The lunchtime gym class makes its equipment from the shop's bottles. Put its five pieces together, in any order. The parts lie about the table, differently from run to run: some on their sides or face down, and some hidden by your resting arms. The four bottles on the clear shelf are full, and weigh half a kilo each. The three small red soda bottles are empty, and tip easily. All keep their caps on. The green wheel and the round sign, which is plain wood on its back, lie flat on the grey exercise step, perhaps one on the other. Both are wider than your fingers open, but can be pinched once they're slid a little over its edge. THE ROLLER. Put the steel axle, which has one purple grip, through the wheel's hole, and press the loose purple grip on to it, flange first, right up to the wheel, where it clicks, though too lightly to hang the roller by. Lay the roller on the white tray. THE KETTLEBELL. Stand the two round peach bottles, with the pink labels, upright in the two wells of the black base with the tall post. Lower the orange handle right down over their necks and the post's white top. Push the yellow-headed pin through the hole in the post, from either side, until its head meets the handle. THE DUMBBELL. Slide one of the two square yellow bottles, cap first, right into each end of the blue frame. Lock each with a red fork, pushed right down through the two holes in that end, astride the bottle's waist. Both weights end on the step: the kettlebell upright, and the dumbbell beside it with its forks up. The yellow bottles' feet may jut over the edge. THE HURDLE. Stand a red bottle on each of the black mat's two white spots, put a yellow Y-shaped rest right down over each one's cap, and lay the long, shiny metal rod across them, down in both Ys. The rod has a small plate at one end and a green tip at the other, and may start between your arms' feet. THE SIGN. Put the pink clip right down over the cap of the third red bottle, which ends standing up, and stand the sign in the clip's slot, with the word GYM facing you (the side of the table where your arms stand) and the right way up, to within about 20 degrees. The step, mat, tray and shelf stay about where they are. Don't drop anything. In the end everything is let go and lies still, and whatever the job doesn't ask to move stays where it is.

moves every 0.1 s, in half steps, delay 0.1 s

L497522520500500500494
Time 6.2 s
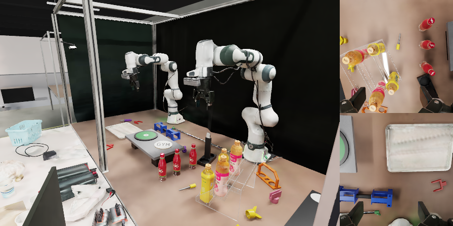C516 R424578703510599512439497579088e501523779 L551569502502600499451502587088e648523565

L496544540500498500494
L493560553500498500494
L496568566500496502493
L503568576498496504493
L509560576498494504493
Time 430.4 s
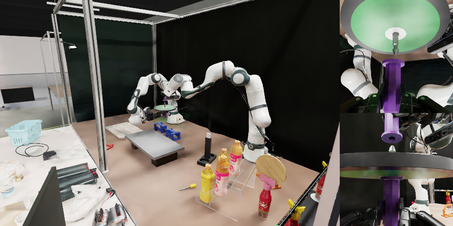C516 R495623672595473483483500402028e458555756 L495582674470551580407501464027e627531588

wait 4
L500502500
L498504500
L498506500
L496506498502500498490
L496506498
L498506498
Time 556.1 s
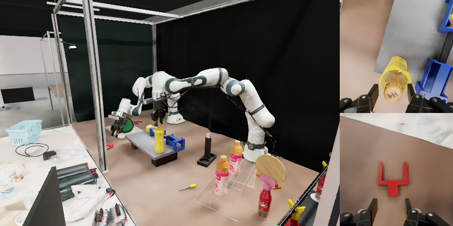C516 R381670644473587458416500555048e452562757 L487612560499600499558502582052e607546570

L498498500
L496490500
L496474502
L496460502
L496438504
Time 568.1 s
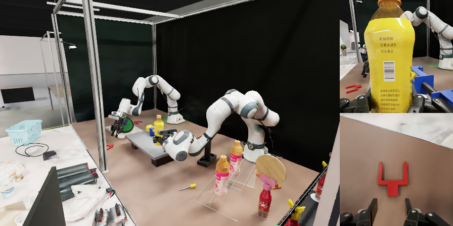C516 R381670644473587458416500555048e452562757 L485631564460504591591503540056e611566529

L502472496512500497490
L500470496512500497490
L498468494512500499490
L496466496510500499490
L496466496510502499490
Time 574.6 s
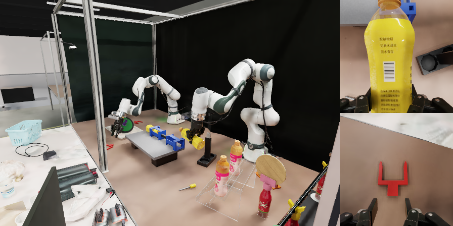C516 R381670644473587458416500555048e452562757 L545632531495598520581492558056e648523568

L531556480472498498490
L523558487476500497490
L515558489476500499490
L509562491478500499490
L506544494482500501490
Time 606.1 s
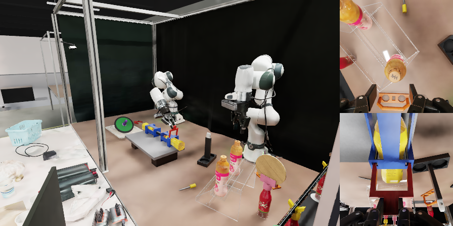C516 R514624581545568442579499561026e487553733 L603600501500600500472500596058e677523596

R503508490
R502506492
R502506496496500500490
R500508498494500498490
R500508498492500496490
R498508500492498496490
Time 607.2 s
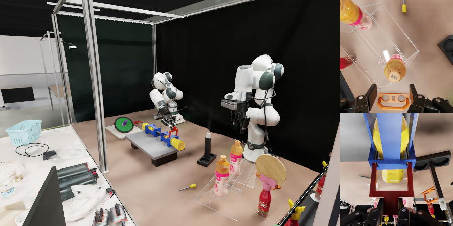C516 R514625580547566441580498561026e486554732 L602600501500600500472500596058e677523596

R498508508494498502490
R498508508494498502490
R498508508494498502490
R498508508494498502490
R498508508494498502490
R498508508
R496508506
R496508504
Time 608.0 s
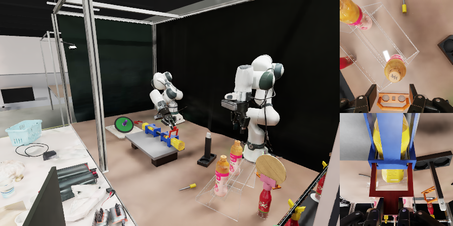C516 R514626580547564439579500561026e485554733 L602600501500600500472500596058e677523596

R496506504
R496506504
R496506504
R496506504
R496506504
R496506504
R496506504
R496506504
R496506504
R496508506498500498490
R494508508496500496490
R493510508494500494490
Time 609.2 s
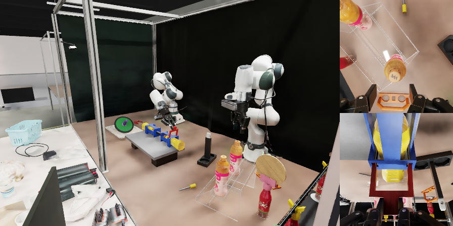C516 R514626581547563439579500561026e484554733 L602600501500600500472500596058e677523596

R493512508494500494490
R493512508494500494490
R493514510494500494490
R493514510494500494490
R493514508494500494490
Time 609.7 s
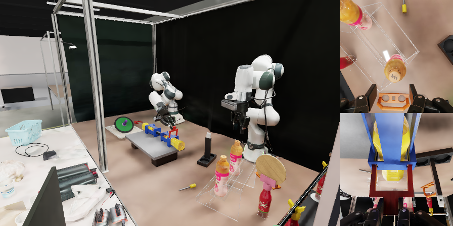C516 R513626582550558435579500561026e480555735 L602600501500600500472500596058e677523596

R493514508494500494490
R494512506494500494490
R496508504492500493490
R498498502490500493490
R500488500489500491490
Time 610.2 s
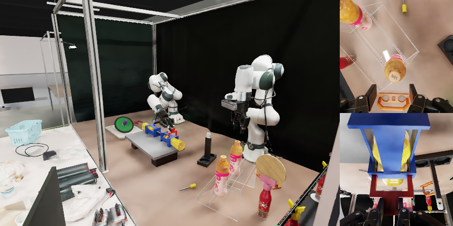C516 R511630584552554434579500562026e474558736 L602600501500600500472500596058e677523596

R502482498489500491490
R502488498494502492490
R504496496496502496490
R504502496
R506510494
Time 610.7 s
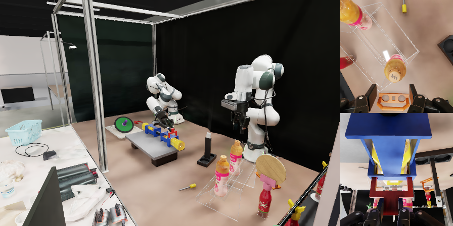C516 R511631585553550432579500561026e470561737 L602600501500600500472500596058e677523596

R506518494
R504524496
R504530496
R504530496
R504526496
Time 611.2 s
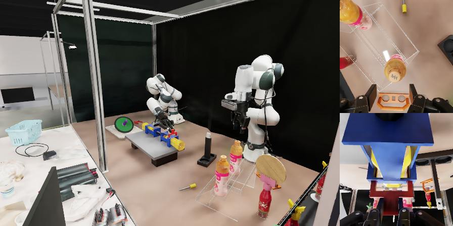C516 R511633585553549431579501562026e469562737 L602600501500600500472500596058e677523596

R502520496
R502518496
R502516496
R502516496
R502518496
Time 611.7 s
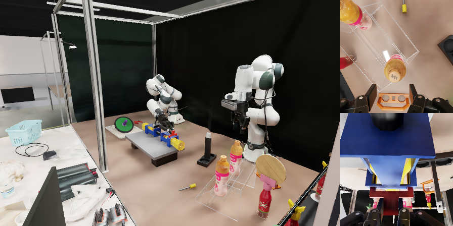C516 R511636585553549431579501562026e469564736 L602600501500600500472500596058e677523596

R502520496
R502518496
R500516496
R500514496
R500512496
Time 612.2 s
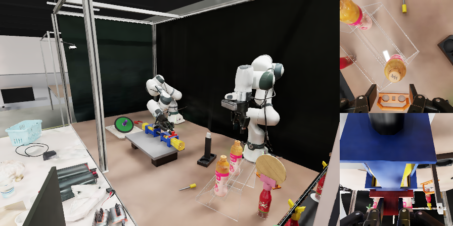C516 R511637585553549431579501562026e468565736 L602600501500600500472500596058e677523596

R500510496
R500510496
R500510496
R500510496
R500510496
R500510496
R500510496
R500510496
R500510496
R500510496
R500510496 L500520500
R500510496 L500542500
R500510496 L500562498
R500510496 L498570496
R500508496 L496558494
R500508496 L494550492
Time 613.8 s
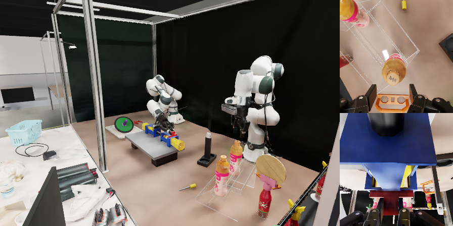C516 R511637585553549431579501561026e468565736 L603608502500600501472499596058e677523596

R500508496 L491542491
R500508496 L491538491
R500508496 L489536489
R500508496 L489532489
R500508496 L489532489
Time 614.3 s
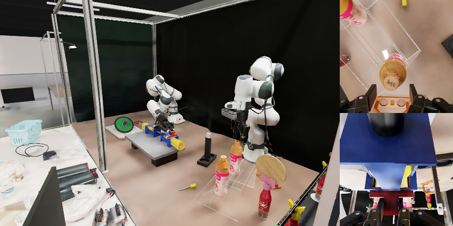C516 R511637585553549431579501561026e468565736 L604614503500600500472500596058e677523596

R500508496 L487528489
R500508496 L487528489
R500508496 L487528489
R500508496 L487524489
R500508496 L489518489
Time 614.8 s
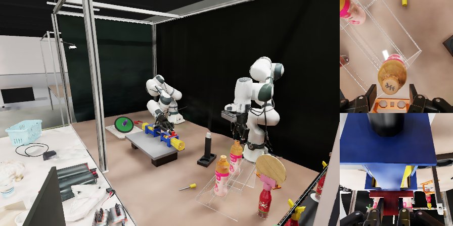C516 R511637585553549431579501561026e468565736 L604617503500600500472500596058e677523595

R500508496 L489514487
R500508496 L489512487
R500508496 L489512487
R500508496 L489512487
R500508496 L489512487
R500508496 L489510489
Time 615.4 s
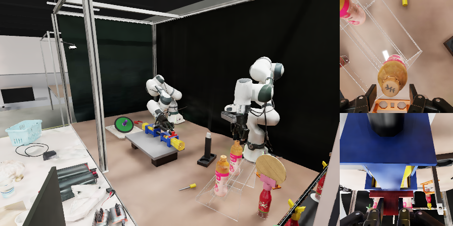C516 R511637585553549431579501561026e468565736 L604618502500600500472500596058e676523595

R500508496 L494508492
R500508496 L496502496
R500508496 L496498498
R500508496 L496494498
R500508496 L496494498
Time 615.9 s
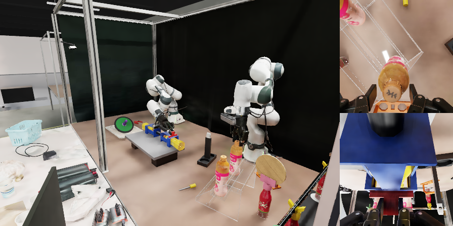C516 R511637585553549431579501561026e468565736 L603620501500600500472500596058e675522593

R500508496 L496494498
R500508496 L496494498
R500508496 L496494498
R500508496 L498494498
R500508496 L498494498
R500508496 L498494498
R500508496 L498494498
R500508496 L498494498
R500508496 L498496500
R500508496
R500508496
R500508496
R502508496
R502508496
R500508496
R500508496
R502508496
R500508496
R500508496
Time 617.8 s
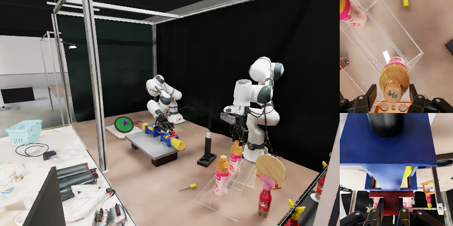C516 R511637585553549431579501561026e468565736 L602619501500600500473500596058e675522593

R500508496
R500508496
R500508496
R500508496
R500508496
R500508496
R500508496
R500508496
R502508496
R500508496 L498498500500500500460
R502508496 L498500500500500500460
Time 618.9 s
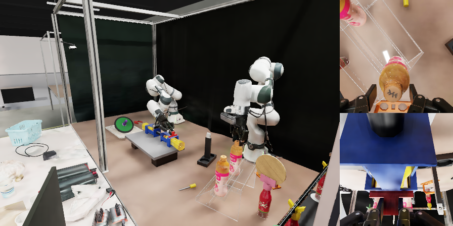C516 R511637585553549431579501561026e468565736 L603619501500600500472500596058e675522593

R502508496 L498500500500500500460
R500508496 L500500500500500502460
R502508496 L500500500500500502470
R500508496 L500500500500500502470
R500508496 L500500500500500502470
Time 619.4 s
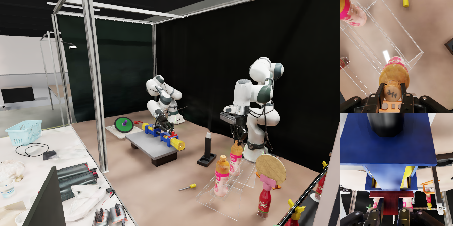C516 R511637585553549431579501561026e468565736 L603619501500600500473500596030e675522593

R500508496
R500508496
R500508496
R502508496
R502508496 L500494500
R502508496 L500488500
R502508496 L500474500
R500508496 L500462500
R500508496 L500438500
R502508496 L500414498
R502508496 L500396496
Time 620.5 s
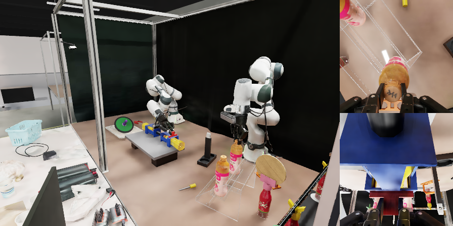C516 R511637585553549431579501561026e468565736 L603617502500600501472499596030e675522593

R500508496 L500386498
R502508496 L504410500
R502508496 L506436502
R502508496 L508460502
R502508496 L510474503
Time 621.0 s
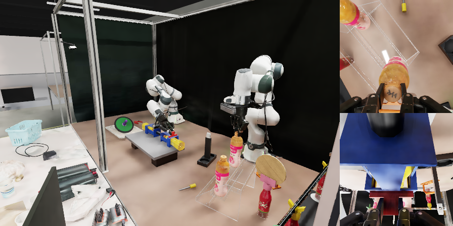C516 R511637585553549431579501561026e468565736 L601605501500600501472499596030e675522594

R502508496 L510476503
R502508496 L508476502
R502508496 L508476502
R502508496 L508476502
R502508496 L508476502
R502508496 L508476502
R500508496 L508476502
R500508496 L506480504
R500508496 L504486502
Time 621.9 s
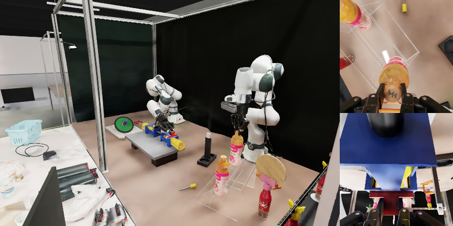C516 R511637585553549431579501561026e468565736 L602603501499600501472499596030e676523595

R500508496 L502496502
R500508496
R500508496 L500506498
R500508496 L500506498
R500508496 L500506498
R500508496 L500506498
R500508496 L498506498
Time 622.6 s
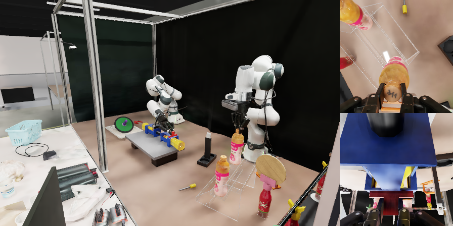C516 R511637585553549431579501561026e468565736 L603601501499600500472500596030e677523596

R500508496 L498506498
R500508496 L498506498
R500508496 L498506498
R500504498 L473502512
R500502498 L445496523
R500498500 L426492533
R500498500500500498514 L413498547500494498490
R500498500500500498514 L409504558502492498490
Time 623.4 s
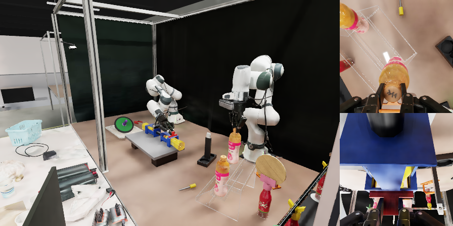C516 R511637585553549431579501561026e468565736 L598601505499600499475501597030e677523597

R500498500500500498514 L414510561502490500490
R498494504500500498507 L420516565502490500490
R496480506 L424520567502488500490
R496472508 L430522566502488500490
R495464514 L432528570502488502490
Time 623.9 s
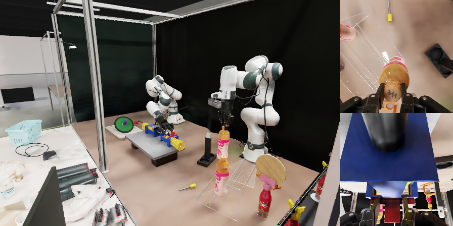C516 R510640585553549431579500561040e467566736 L586602518500600499473501596030e676523597

R493460520 L434534572500486502490
R492456527 L436536572500486502490
R484450537 L438540574500486502490
R479446549 L441540578500486502490
R475442556 L442540576500488502490
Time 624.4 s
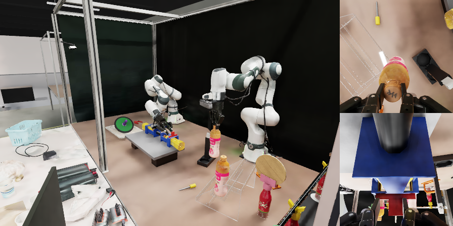C516 R506637588553548430580499560040e464565739 L577606532501600500469500595030e676523598

R472438570 L446544575500488502490
R469436580502496504500 L451546577500488504490
R467436588504496504500 L453548577500488504490
R466446596504496506500 L462548572500490504490
R466458602504496506500 L470548566500490502490
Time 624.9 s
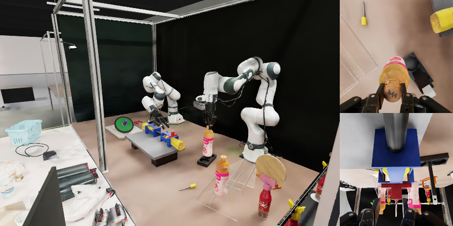C516 R498629598554547430580500560040e459559750 L569613546501600500466501594030e675524599

R466468604504496506500 L476548562502490502490
R481476577504496506500 L480536541502490502490
R481480575504496504500e518444563 L486534533502490504490
R479482577504496504500 L492532527500492504490
R473480586504496506500 L496534528500492504490
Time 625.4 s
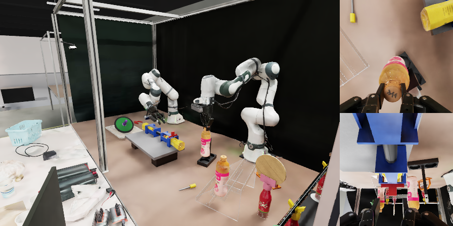C516 R491627613554547431579500562040e456552764 L568618555501600500465500594030e676524600

R480480569504498506500 L495528524500492504490
R476482574504498508500 L497526522500492504490
R475486578504496508500 L497522516498492504490
R471486586506496508500 L497522516498492504490
R478486565506498506500 L497518514498492504490
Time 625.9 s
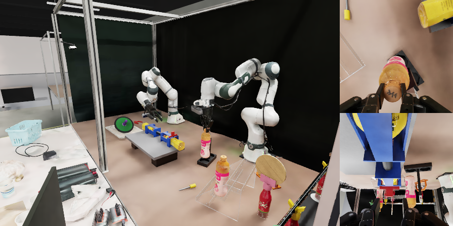C516 R484626626555548432578500563040e456548776 L569622558502600501466500594030e676524600

R474488570506498506500 L497518514498492504490
R474490572506496508500 L499518514498492504490
R469490582506496508500 L499520516498492504490
R476492564504498508500 L499518514498492504490
R472494568506498508500 L499516512498492504490
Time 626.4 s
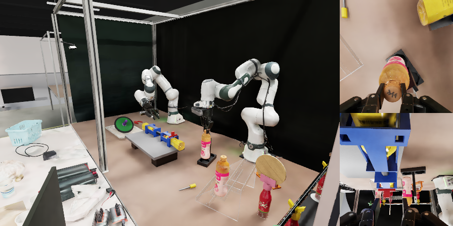C516 R478625639556549432577500563040e457544788 L569625560502600501466500594030e676524600

R472496572506496508500 L499514512498490506490
R467496582507496510500 L499514512498490506490
R474496564507496510500e550458533 L497512510498492506490
R472498568509496509500e554458533 L496508508496492504490
R470500570511494509500 L496504508496492504490
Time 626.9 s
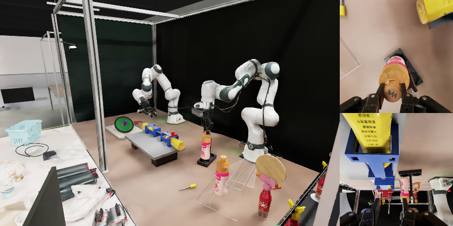C516 R471624651556548433577500564040e460542799 L570627561502600501465499594030e676524600

R465500578511494511500 L496504506496492504490
R472502562509496511500 L496502506498492504490
R470504566511496511504 L496502506498492504490
R468506572511494511500 L496502506498492504490
R463506580511492511500 L496502506498492504490
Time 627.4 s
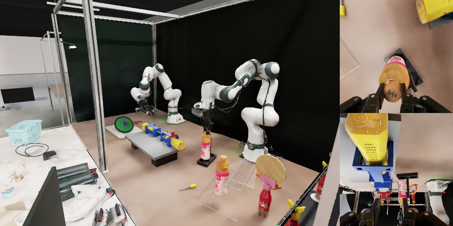C516 R465623663556550434576500565042e465539807 L570627561502600501465499594030e676524600

R470506562511494511500 L496502506498492504490
R468504566511494511500 L496502504496494504490
R468506570511492511500 L500502504496496504490
R461506581511492511500
R468506562511494509500
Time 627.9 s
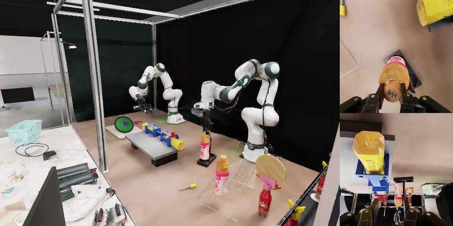C516 R459623676557552436575501567044e469538815 L569628562500600501463499593030e676524601

R466506566511494509500 L504498498
R466506568511494509500 L504496498
R461506579511492511500 L504496500
R468506562511494509500 L504496500
R464504564511494509500 L502496500
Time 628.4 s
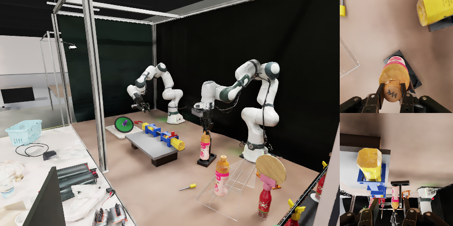C516 R452624689557553437573502568044e474538822 L569628562500600500463500593030e677524601

R462504568511492509500
R457502579511492511500
R462498560511494509500e530480494
R456494565511494509500e530480492
R454494569511492509500
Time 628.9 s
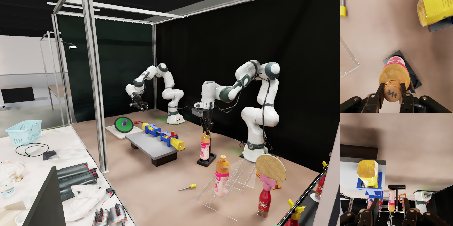C516 R446625701557555439572502569044e478538826 L569628562500600500462500593030e677524601

R447498579513490509500
R454498563513492509500
R450500567513494509500
R448502573513492509500
R445504585515492509500
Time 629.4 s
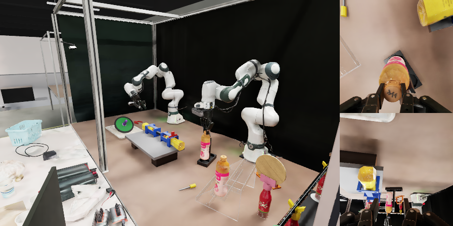C516 R440624713557557441570503571044e481538830 L569627562499600500462500593030e678525602

R452502569512494507500
R450502571512494507500
R449502577513492509500
R443500588515492509500
R452498569512494507500
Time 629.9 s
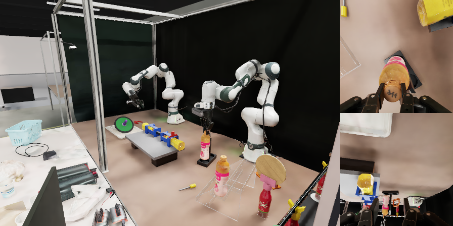C516 R433624725558559443568503573044e482538832 L569627562499600500462500593030e678525602

R450498573512494507505
R451498579514492507505
R445498589514492507500e499486476
R454496571512494507500
R450496575512494507500
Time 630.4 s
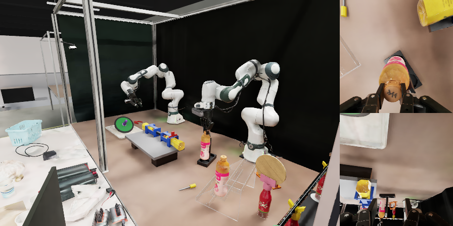C516 R426624738558560445567504574049e482539833 L569627562499600500462500593030e678525602

R451498581514492507500
R446498593516492507500
R454496571514492507500
R452494571514492507500
R450494573514492507500
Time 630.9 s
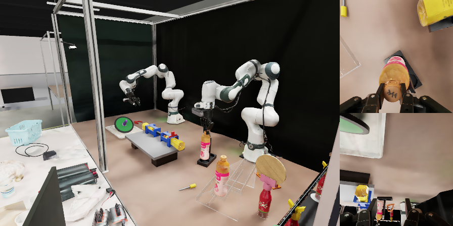C516 R420625751558562447565504576049e482540834 L569627562499600500462500593030e678525602

R445494585514492505500
R454492567512492505500e481496477
R452492569512494503500e477500481
R448492575512492505500
R443494588512492505500
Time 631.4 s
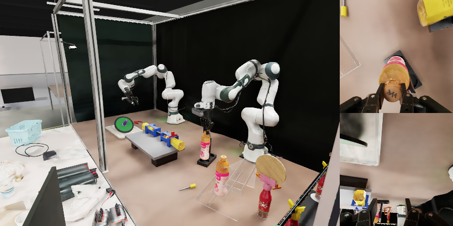C516 R413625763558564449564504577048e480542835 L569627562499600500462500593030e678525602

R454490567510494503500
R452494569510494503500
R450498573510494503500
R445502583508494504500
R454498563506494502500
